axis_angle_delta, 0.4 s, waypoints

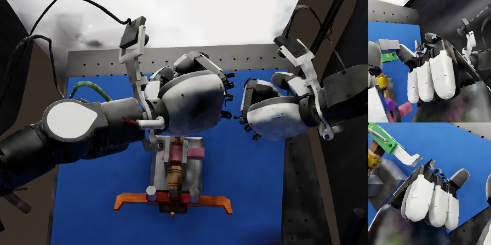R 564 -148 68, 59 -18 -79, 34 -82 45, 24, tips 46 99 66, 49 48 71, 27 75 4, 40 74 -11, 54 71 -26. L 527 13 163, 52 2 -85, -5 -100 -6, 24, tips 30 -100 71, 28 -52 73, 13 -73 13, 26 -76 -3, 41 -77 -15. Camera 174 17 684, 46 -1 -89, -2 -100 0

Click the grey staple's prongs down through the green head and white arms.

right position: 0.1 0.0 0.0; rotation: -0.70 -0.68 0.22 0.1; gripper: 2.9; thumb: 0.0 -0.2 0.0; index: 0.0 0.1 0.0
left position: -0.4 -0.1 -0.4; gripper: 0.0; thumb: 0.0 0.0 0.0; index: 0.0 0.0 0.0; middle: 0.0 0.0 0.0
